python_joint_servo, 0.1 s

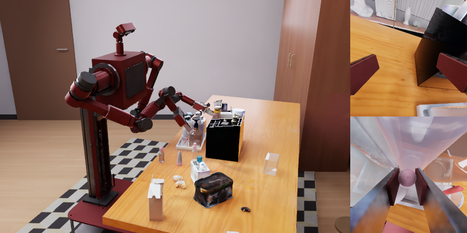R joints 141 -126 -146 -64 1 93 46, 357 199 97, 54 19 -82, 34 -94 1, 23. L joints -69 -96 106 -140 18 52 -24, 472 409 141, 93 -3 -37, 8 -95 29, 92. Camera 944 -1679 903, -32 88 -34, 94 34 0
right.servo_j([2.467, -2.204, -2.546, -1.111, 0.025, 1.629, 0.802])
right.gripper.move(0.023)
left.servo_j([-1.196, -1.668, 1.851, -2.445, 0.317, 0.915, -0.411])
left.gripper.move(0.092)

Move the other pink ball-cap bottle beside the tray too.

right.gripper.move(0.000)
